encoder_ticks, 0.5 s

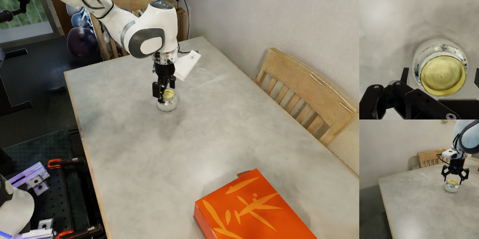R joints 37 33 -16 -113 15 145 -117, 571 218 54, 0 0 -100, -81 -59 0, 87. Camera 310 -411 673, 30 59 -75, 89 -45 0
2472,2420,1862,761,2222,3693,713,87

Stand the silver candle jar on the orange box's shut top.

2471,2421,1862,764,2222,3693,713,48
